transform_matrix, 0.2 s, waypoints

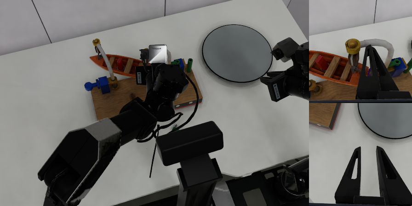R 231 -292 187, 68 18 -71, 26 -97 0, 22. L 377 -45 178, 94 -22 -26, -23 -97 0, 0. Camera -105 101 902, 43 -13 -89, -28 -96 0
right matrix: 0.685 0.258 0.681 0.231 0.183 -0.966 0.182 -0.292 0.705 0.000 -0.709 0.187; gripper: 0.022
left matrix: 0.253 -0.231 0.940 0.377 -0.056 -0.973 -0.224 -0.045 0.966 0.004 -0.259 0.178; gripper: 0.000

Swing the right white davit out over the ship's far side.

right matrix: 0.685 0.259 0.681 0.231 0.183 -0.966 0.182 -0.292 0.705 0.000 -0.709 0.187; gripper: 0.021
left matrix: 0.253 -0.246 0.936 0.390 -0.061 -0.969 -0.238 -0.041 0.966 0.003 -0.260 0.177
